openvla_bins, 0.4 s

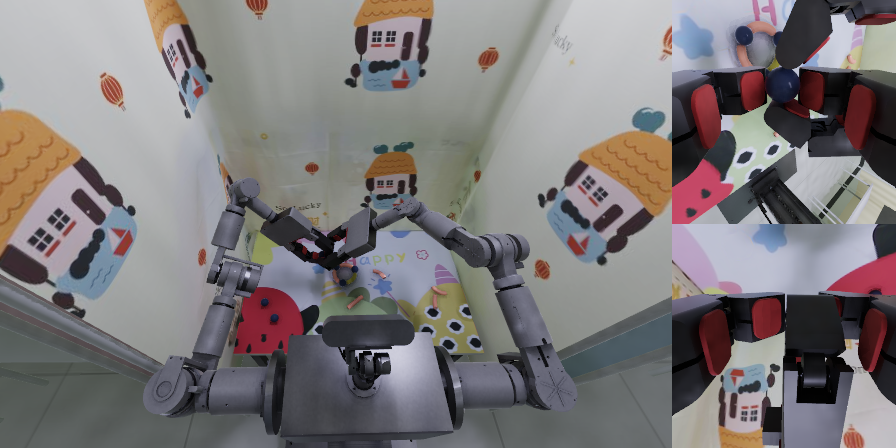R -58 123 1180, -67 41 62, -13 76 -64, 7. L -42 142 1167, 64 56 53, 75 -31 -59, 12. Camera 1162, 0 -65 -76

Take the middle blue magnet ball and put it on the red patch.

128 128 128 128 128 128 103 128 128 128 128 128 128 8
